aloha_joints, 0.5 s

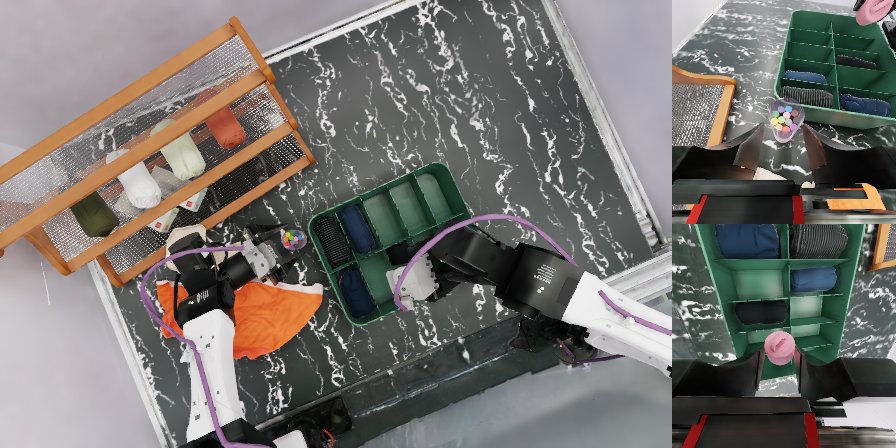R joints 42 89 74 -48 -13 -47, 260 -60 142, 18 46 -87, 98 -3 19, 43. L joints 2 110 65 -21 72 64, 381 171 78, 17 -94 -28, -98 -18 2, 63. Camera 349 85 898, 3 -1 -100, -38 -92 0
[0.034, 1.926, 1.131, -0.369, 1.258, 1.120, 0.68, 0.725, 1.559, 1.291, -0.838, -0.229, -0.813, 0.47]

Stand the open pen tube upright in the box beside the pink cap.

[0.031, 1.887, 1.155, -0.423, 1.257, 1.109, 0.69, 0.739, 1.569, 1.234, -0.913, -0.155, -0.858, 0.00]
